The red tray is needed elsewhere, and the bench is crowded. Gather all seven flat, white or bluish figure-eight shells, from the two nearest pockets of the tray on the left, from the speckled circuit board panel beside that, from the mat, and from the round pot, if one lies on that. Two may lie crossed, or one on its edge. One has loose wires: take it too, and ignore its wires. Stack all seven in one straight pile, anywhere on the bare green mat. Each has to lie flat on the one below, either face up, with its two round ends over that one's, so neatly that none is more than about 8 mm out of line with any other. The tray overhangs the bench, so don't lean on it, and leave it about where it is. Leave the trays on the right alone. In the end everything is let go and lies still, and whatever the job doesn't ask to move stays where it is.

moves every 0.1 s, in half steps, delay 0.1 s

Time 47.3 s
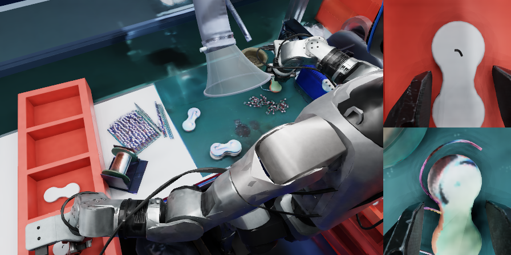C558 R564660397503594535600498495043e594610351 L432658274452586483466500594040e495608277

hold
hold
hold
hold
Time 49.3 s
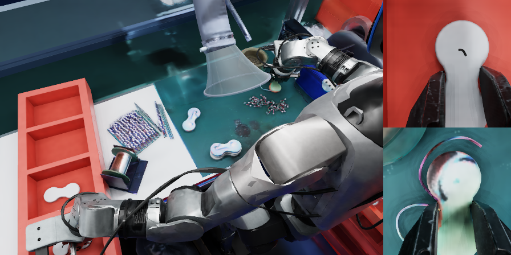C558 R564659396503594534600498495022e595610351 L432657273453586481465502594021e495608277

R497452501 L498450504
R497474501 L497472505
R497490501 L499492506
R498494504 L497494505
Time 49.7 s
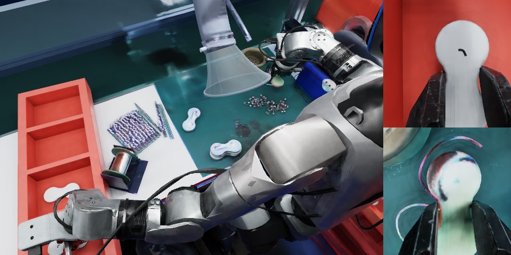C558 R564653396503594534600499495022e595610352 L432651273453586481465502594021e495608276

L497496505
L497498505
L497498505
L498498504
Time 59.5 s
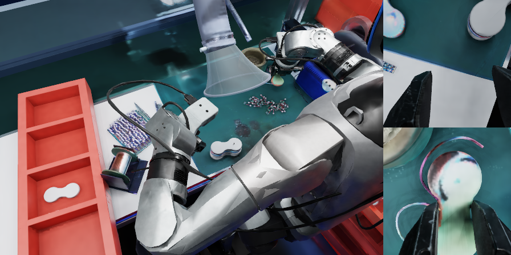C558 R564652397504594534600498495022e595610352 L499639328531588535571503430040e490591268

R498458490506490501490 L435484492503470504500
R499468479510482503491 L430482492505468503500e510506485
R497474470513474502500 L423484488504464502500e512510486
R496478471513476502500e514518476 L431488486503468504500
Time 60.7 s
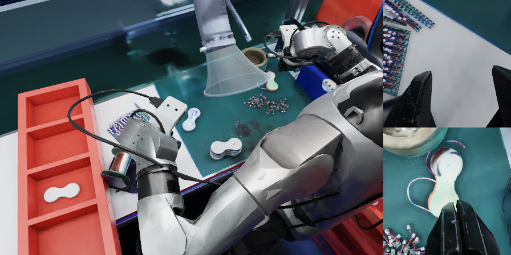C558 R563644393497590543600499509000e598612349 L485636326521587544585505448040e492591264

R500504496498500499540 L462498486502478501500
R499504497500500500533 L442494482504466500500
R499502497500500500513 L428490479504458500500
L419490478506454501500
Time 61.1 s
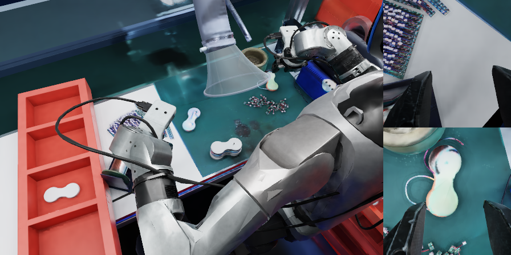C558 R564644393497591542600498509043e598612349 L477635324513587548593506464040e493592263

L421492474506454501500
L425492476509454500500
L428494475509454500500
L431494477509452500500
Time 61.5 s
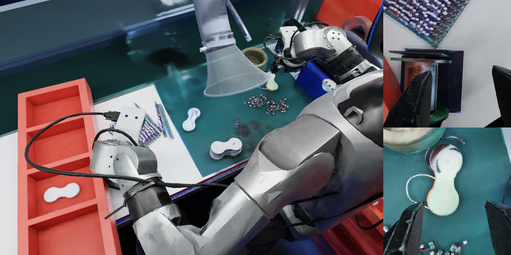C558 R563644393497591542600499509043e598612349 L464635319499585553599507491040e494594262

L432494479511454501500
L436496479513454500500
L439498479513454500500
R496514512502506501500 L445498481513454502500
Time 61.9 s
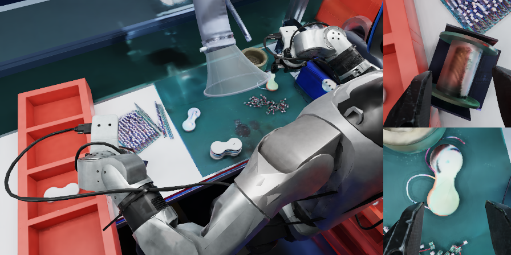C558 R563644393497591542600499509043e597612349 L453634316483581557598507520040e495597263

R490526520504510500500 L446498482513456502500
R490546524504514500500 L453502483510456503500
R492554525507514499500 L453504481510456503500
R497542519505510498500 L458506481508456502500
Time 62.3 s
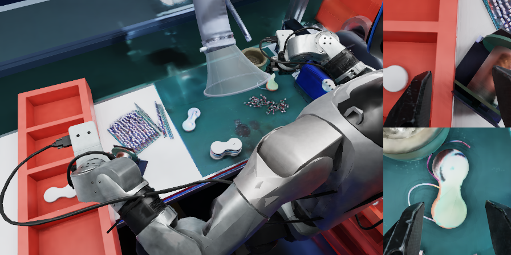C558 R561651396499590544600500503043e596613348 L444635313466576555589506546040e496602266

R501526512504504497500 L458506481508454502500
R499514506 L460508482505454503500
R497512505 L462510481505454503500
R497510505502502501500 L463512479503456504500
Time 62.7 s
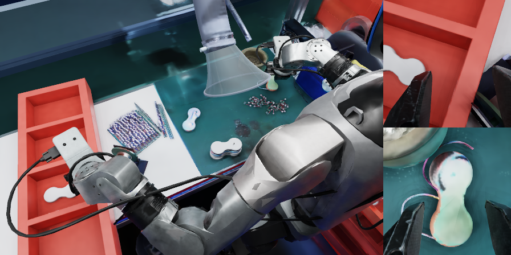C558 R562656397501589545600498501043e595613348 L436637311450572547570502571040e497607272

R497510505 L463512479501456503500
R498510504 L463514479499456502500
R501512503 L466516479499454502500
R499512502 L468518479499454502500
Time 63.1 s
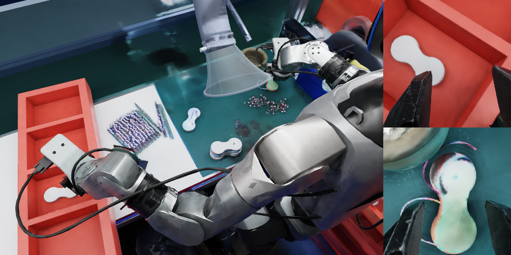C558 R561657397501589546600499500043e595613348 L431640309439572535550501586040e497611279

R500512500 L468516479499456502500
R500510500 L467516481498456504500
R500508500 L468516484498456504500
R502510501 L469514487499460506500
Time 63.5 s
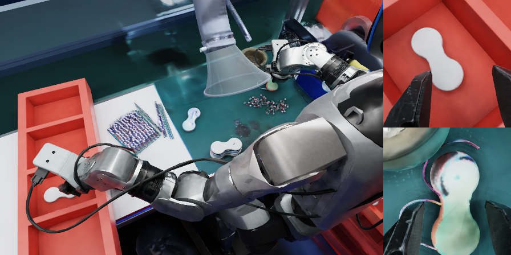C558 R561659397501589546600499500043e594613348 L425644306432572515520499598040e497612289

R502510501 L471510486497466505500
R503508499 L476508490497472505500
R501504498 L483500498497486505500
R500504500 L486498502497490505500
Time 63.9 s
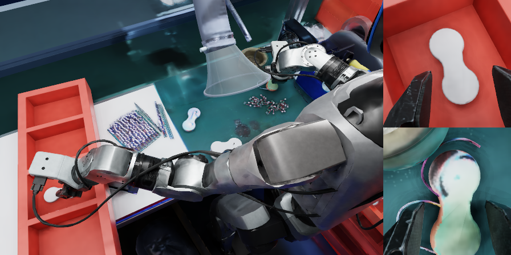C558 R561660397501589546600499500043e594613348 L423648303430572503503499600040e497612294

R500504500 L485494504497490505500
R502506501 L482494504497488505500
L482496504497488505500
R500504500 L482496504496488507500
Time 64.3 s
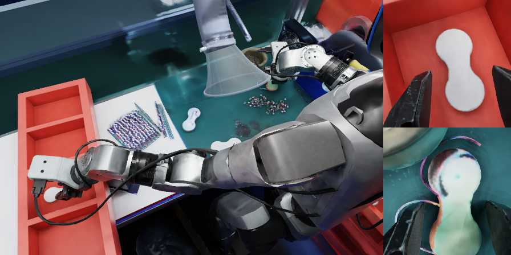C558 R561660397501589546600499500043e594613348 L421649303431572498495498600040e496611296

L483490503496490507500
L485486504496496507500
R501504498 L487484507496502507500
L486478506496504509500
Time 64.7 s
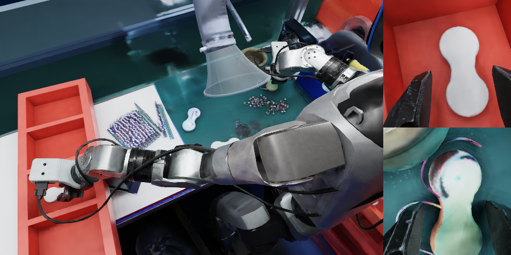C558 R561660398501589546600499500043e594613348 L421651302431572494489498599040e495610298

R501504498 L487476509496504509500
R501504498 L487478507495504506500
R502504496 L489482508496504507500
R502504496 L495490506
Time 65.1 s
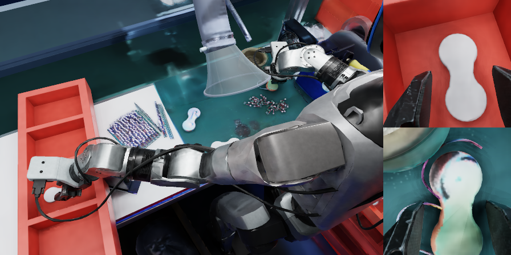C558 R561660398501589547600499500043e594613348 L419649302429570494490499600040e495610298

R502502496 L498494504
R502502496
R502502496
R502502496 L503506499
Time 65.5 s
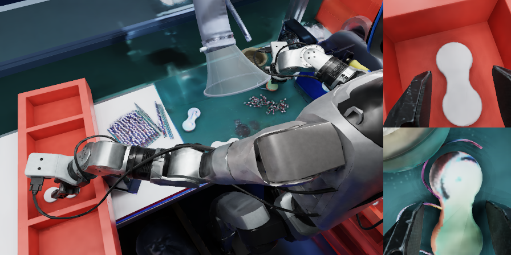C558 R561660398501589547600499500043e594613348 L419648303428569494491499600040e495610298

R501502498 L503504499
hold
hold
hold
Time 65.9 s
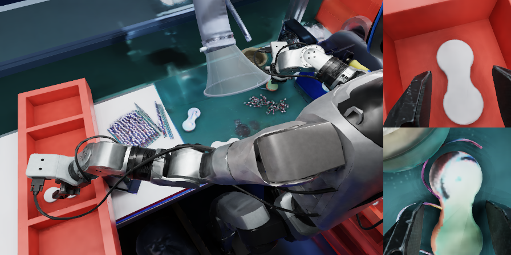C558 R561660398501588547600499500043e594613348 L419648303428569494491500600040e495610298

hold
R501502498500500500460
R501502498500500500460
R504502500499502497471
R503502499499502497479
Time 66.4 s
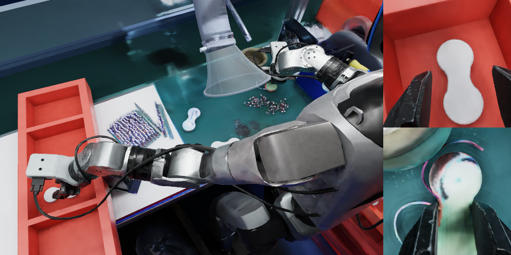C558 R561660398500589546600500500022e594613348 L419648303428569494491500600040e495610298

R503502499501502498479
R503502499500500500479
hold
hold
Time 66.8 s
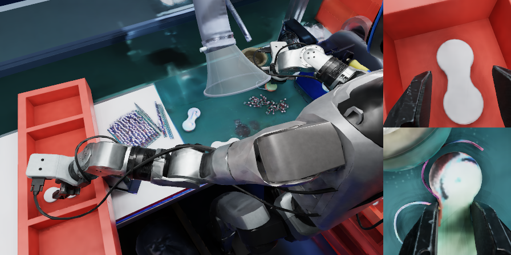C558 R561660398501589546600499500022e594613348 L419648303428569494491500600040e495609298

L492510498510488498500
L486520497517478497500
L485536499517478497500
L489540499513484500500
L496530500508490502500
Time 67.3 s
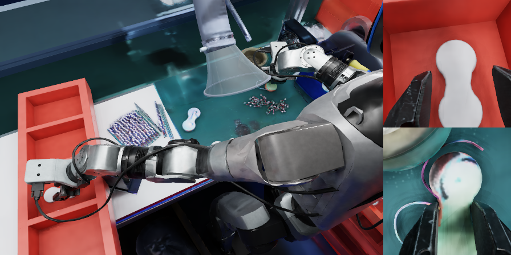C558 R561660398501589546600499500022e594613347 L417654302430571491480492598040e492606299

R503490499 L496518503504496502500
R503482499 L496508503
R502476501 L498508504
R496472507 L498504504
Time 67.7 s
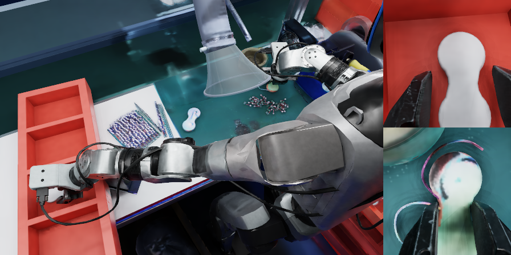C558 R562660396503590544600497500022e594613347 L417656302430571491479491597040e491605298

R492468512504502504490 L498504504
R490468511504502504490 L496500503
R487466512506500505490 L496500503
R485466513505500507490 L496500503
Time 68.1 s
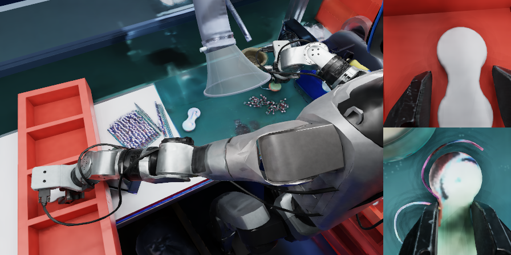C558 R563658396504590544600496500022e595613347 L417658302430571491479491597040e490603298

R487468513505500507490 L496502503
R488474514506500505490
R487478513506500505490
R488480514506500505490
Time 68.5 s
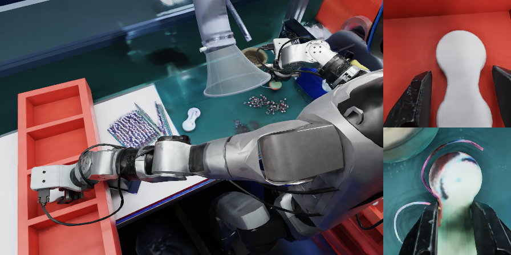C558 R563656396504590544600496500022e595613348 L417658302429570491479490597040e489602298

R488480514506500505490
R487480513506500505490
R490484511504500504490
R495490506
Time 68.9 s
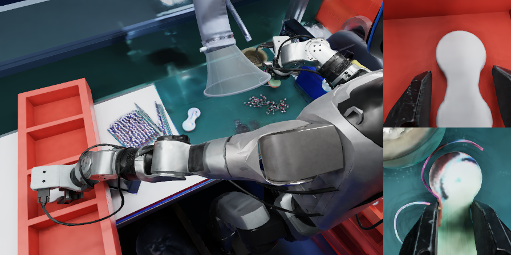C558 R561654397502589546600497500022e594613348 L417658302429570491479491597040e489601298

R498496504
hold
hold
hold
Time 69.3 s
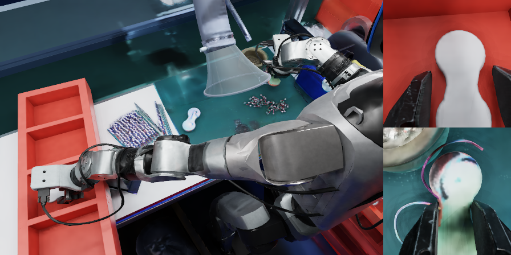C558 R561654397502589546600498500022e595613348 L417658303429570492479490597040e489601298

hold
R502482492504490502490 L500500500501500498460
R502464483507482504490 L500500500501500498460
R503462454509468504490 L500500500500500500474
R503470432511460505490 L500500500500498500477
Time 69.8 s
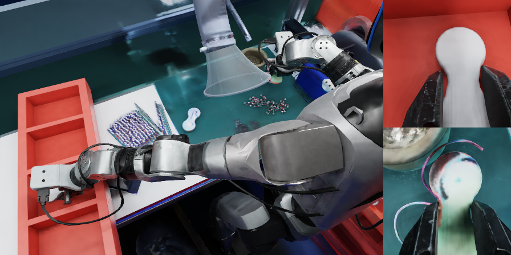C558 R562649395496587549600500508022e598613347 L417657303430571492479490597024e489601298

R502482447507470504490 L500500500500498500477
R495486444509468504490 L500502500500500500477
R496494431509464504490
R498498441507470504490
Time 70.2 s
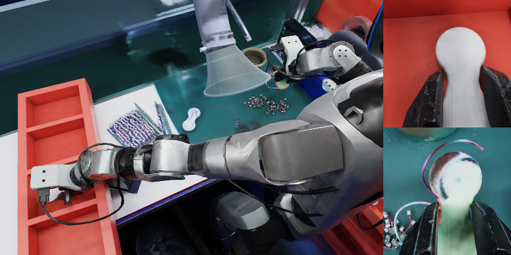C558 R563646383482584552595502530022e607615340 L417657303429570492479490597024e489601298

R489492441510466503490
R489492432510462503490
R484490420510456503490
R473484424512454504490
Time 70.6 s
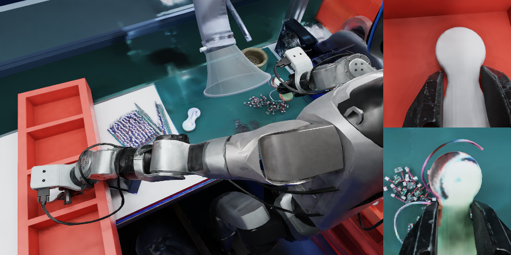C558 R561645373470580552588502548022e612615335 L417657303429570492479490597024e489601298

R462482428510452503490
R460482428509452500490
R452482431506454501490
R446484433504454500490
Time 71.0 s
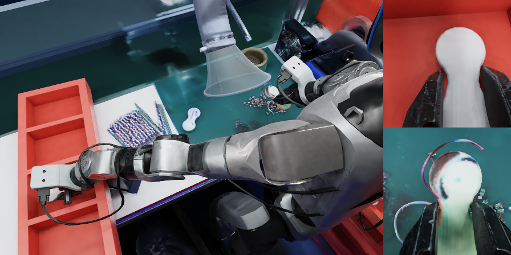C558 R553640363454576546570499571022e613615335 L417657303429570492479490597024e489601298

R463492453501470498490
R461500449497470496490
R452502445496466496490
R460504451496470496490
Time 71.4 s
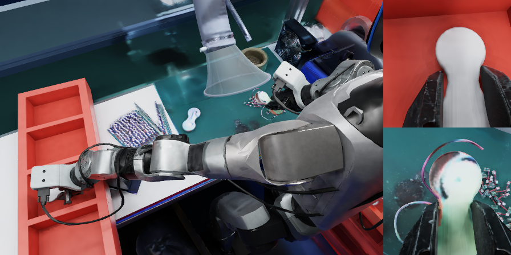C558 R543636354443574537552497585022e607615340 L417657303429570492479490597024e489601298

R461512449496470491490e464494527
R453514443494466490490e455492531
R456514449494470490490
R459522444490470488490
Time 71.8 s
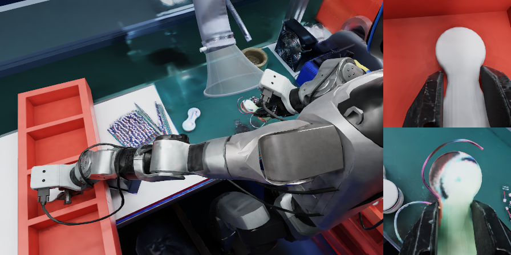C558 R534637347440576525535496594022e598614345 L417657303429570492479490597024e489601298

R454524444493466487490
R462522454495472488490
R464528455494470486490e452482521
R462528456495468484490e447476525
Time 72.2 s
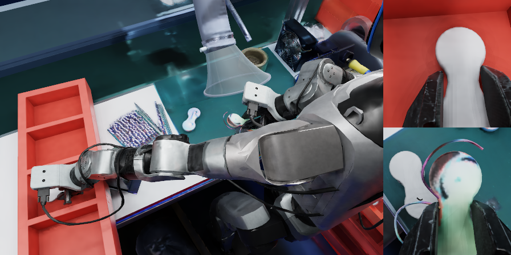C558 R527639340441580512515496599022e589612348 L417657303429570492479490597024e489601298

R469524464496476487490
R477528466494476486490
R479526471494474486490
R479522479497474487490
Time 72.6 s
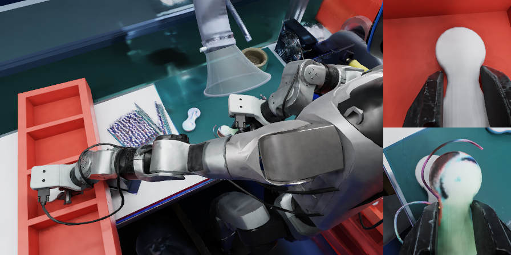C558 R522642334446584502500498600022e582608351 L417657303429570492479490597024e489601298

R488524483498472486490e468466520
R491526487499470484490e466460523
R494520490497476487490
R497522492496490491490
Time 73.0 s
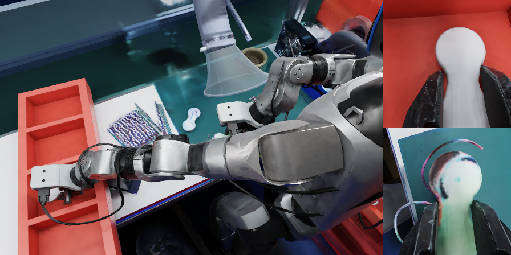C558 R520646332454588492481499598022e577603355 L417657303429570492479490597024e489601298

R498518495
R496516500
R496514500
R498512499
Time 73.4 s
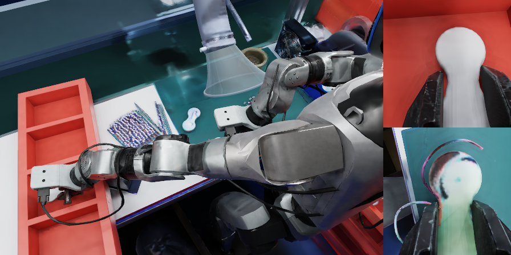C558 R520648332455589491480500598022e576602355 L417657303429570492479490597024e489601298

R496510498
R497512501
R497510501
R498506499
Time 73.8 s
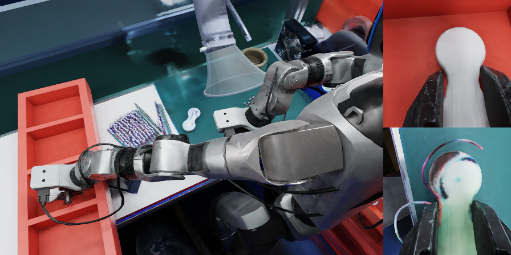C558 R520650332455589491480500598022e576602355 L417657303429570492479490597024e489601298

hold
hold
hold
R498502499499502502523
R498500499499502502523
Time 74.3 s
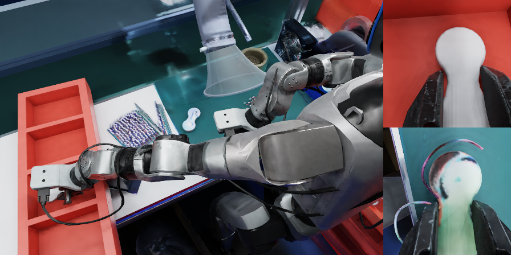C558 R520650332455589491480500598025e576603355 L417657303429570492479490597024e489601298

R496498498499502502518
hold
hold
hold
